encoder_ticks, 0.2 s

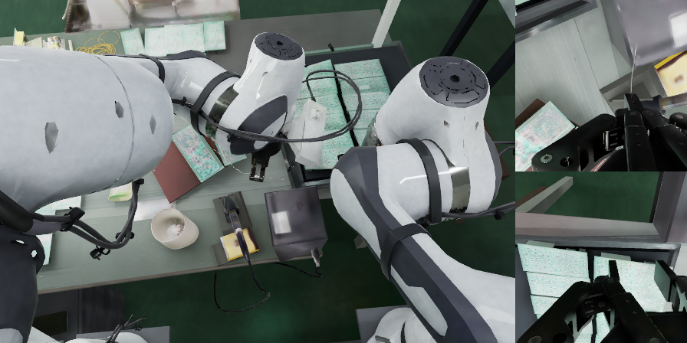R joints -5 -51 28 -169 21 130 -5, 312 -217 225, 19 -3 -98, -8 100 -5, 40. L joints -30 4 -12 -133 2 130 -121, 358 -12 149, -9 9 -99, -96 24 11, 0. Camera 16 18 850, 44 -4 -90, -9 -100 0
1993,1464,2364,122,2293,3529,1993,40,1709,2091,1912,530,2074,3527,668,0

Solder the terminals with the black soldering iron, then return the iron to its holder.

1972,1464,2338,129,2278,3522,1968,40,1700,2080,1902,515,2071,3542,689,0
